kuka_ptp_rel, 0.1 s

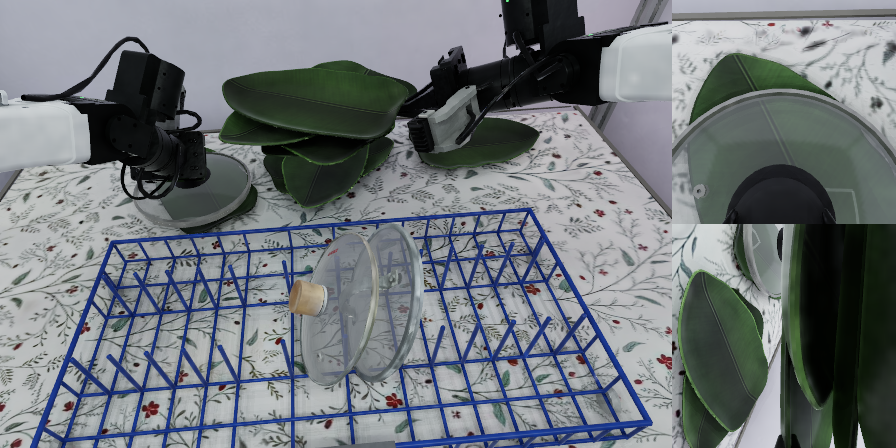R joints 17 127 103 -9 -43 -108, 530 -116 181, 38 82 -41, 27 33 91, 2. L joints -23 135 107 -21 -17 -16, 578 215 73, 69 3 -72, 2 -100 -3, 40. Camera 37 -11 486, 69 -1 -73, -6 -100 -3

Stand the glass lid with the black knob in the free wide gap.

R: GRIP(0.0)
L: PTP_REL {A1 0.06, A2 -0.03, A3 0.04, A4 0.01, A5 0.09, A6 0.01}
L: GRIP(0.0)
